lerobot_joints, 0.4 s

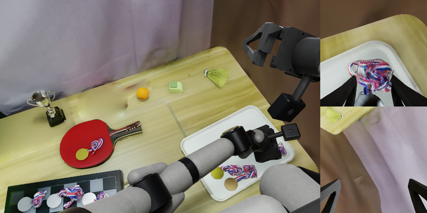R joints 47 68 126 -142 27 -40 -84, 277 -256 449, 79 3 -61, 30 85 43, 89. L joints -10 -30 -80 -52 -10 29 -36, 200 -406 16, -26 -66 -70, -93 36 1, 44. Camera 19 72 825, 50 -22 -84, -40 -92 0
{"right_j1.pos": 46.8, "right_j2.pos": 68.0, "right_j3.pos": 126.4, "right_j4.pos": -141.8, "right_j5.pos": 26.5, "right_j6.pos": -39.9, "right_j7.pos": -83.6, "right_grip.pos": 99, "left_j1.pos": -10.4, "left_j2.pos": -30.2, "left_j3.pos": -80.2, "left_j4.pos": -52.0, "left_j5.pos": -10.5, "left_j6.pos": 28.9, "left_j7.pos": -36.4, "left_grip.pos": 49}

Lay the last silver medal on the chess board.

{"right_j1.pos": 46.8, "right_j2.pos": 68.0, "right_j3.pos": 126.4, "right_j4.pos": -141.8, "right_j5.pos": 26.5, "right_j6.pos": -39.9, "right_j7.pos": -83.6, "right_grip.pos": 99, "left_j1.pos": -8.0, "left_j2.pos": -33.1, "left_j3.pos": -80.0, "left_j4.pos": -47.2, "left_j5.pos": -12.4, "left_j6.pos": 26.6, "left_j7.pos": -35.7, "left_grip.pos": 43}
